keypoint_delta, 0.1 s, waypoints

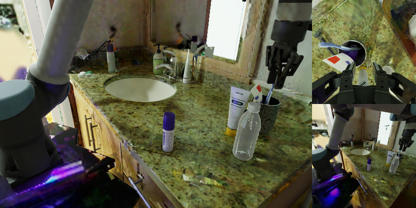R 336 187 537, 2 100 1, -2 1 -100, 34. Camera 374, 0 44 90, 100 -1 0

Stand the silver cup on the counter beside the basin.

R509532497498500493493499502
